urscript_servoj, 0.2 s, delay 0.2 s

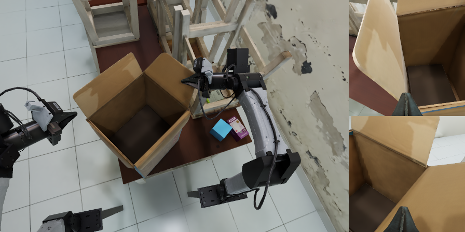R joints -3 95 94 -50 -63 -55, 395 -183 510, 34 87 -36, 94 -31 12, 0. L joints 1 71 73 -42 46 38, 323 194 511, 54 -72 -44, -82 -56 -11, 0. Camera 46 -36 1065, 37 -14 -92, -18 -98 7
servoj([-0.0570, 1.6659, 1.6428, -0.8697, -1.0926, -0.9656]) # right
rq_move(255) # right
servoj([0.0131, 1.2313, 1.2760, -0.7344, 0.8062, 0.6604]) # left
rq_move(255) # left

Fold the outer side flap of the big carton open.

servoj([-0.1013, 1.6661, 1.5445, -0.7799, -1.0988, -0.9737]) # right
servoj([-0.0846, 1.3956, 1.3826, -0.6299, 0.7781, 0.6288]) # left
